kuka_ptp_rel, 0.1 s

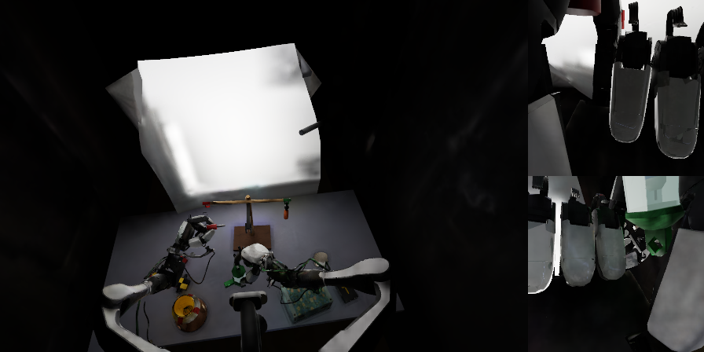R joints -33 -69 46 54 32 -91, 361 49 113, -30 87 -39, -94 -33 -2, 45, tips 43 102 67, 45 31 75, 27 72 3, 40 72 -13, 54 69 -27. L joints 54 -67 79 -15 -71 -22, 490 140 252, 4 -86 50, 100 4 0, 19, tips 30 -85 66, 28 -39 68, 28 -67 7, 43 -64 -4, 59 -60 -15. Camera -71 -33 1175, 65 -4 -76, -9 -100 -3

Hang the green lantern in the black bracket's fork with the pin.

R: PTP_REL {A1 0.53, A2 0.40, A3 0.28, A4 3.55, A5 1.16, A6 -2.01}
R: GRIP(26.9)
L: PTP_REL {A1 -1.05, A2 -0.47, A3 -0.98, A4 1.02, A5 0.86, A6 0.82}
L: GRIP(0.0)
